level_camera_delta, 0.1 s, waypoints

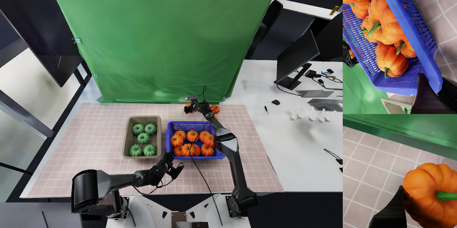R 163 797 690, -23 78 59, 94 1 35, 76. L 11 760 294, 28 70 66, -50 69 -52, 18. Camera 852, 2 78 62, 100 -3 0

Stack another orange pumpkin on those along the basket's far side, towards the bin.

R493450452500492501495 L500500500499500500495
